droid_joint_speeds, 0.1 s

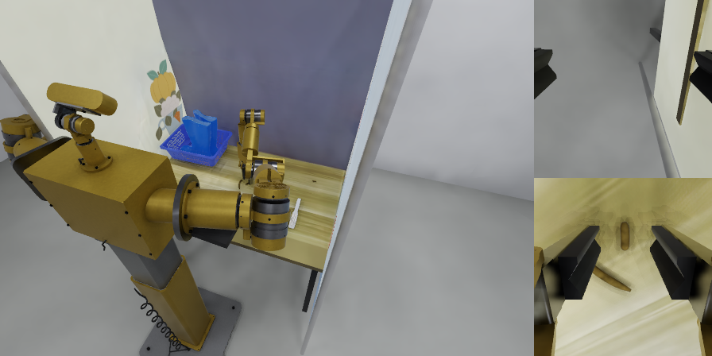R joints -34 97 93 -50 -8 107 49, 514 -153 33, 0 0 -100, -53 -85 0, 39. L joints 21 45 -57 -112 -91 135 -75, 344 487 164, -2 0 -100, 0 -100 0, 91. Camera -390 -581 995, 68 24 -69, 33 -94 0

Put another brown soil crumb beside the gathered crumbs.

[0.14, -0.09, -0.25, 0.02, 0.32, 0.15, 0.13, 0.55, 0.00, 0.00, 0.00, 0.00, 0.00, 0.00, 0.00, 0.00]
